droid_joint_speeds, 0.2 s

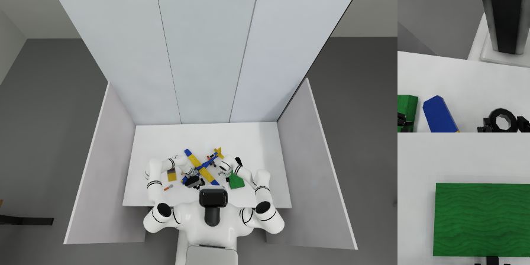R joints 48 111 -131 -62 42 80 131, 304 -129 51, 2 -9 -100, -98 -21 0, 30. L joints -63 -94 167 57 54 51 -36, 238 57 79, -27 -38 -89, -28 91 -30, 44. Camera -90 41 1522, 46 2 -89, 0 -100 -2

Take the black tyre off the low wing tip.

[0.00, 0.00, 0.00, 0.00, 0.00, 0.00, 0.00, 0.49, 0.33, -0.33, 0.23, -0.43, -0.71, -0.20, -0.90, 1.00]
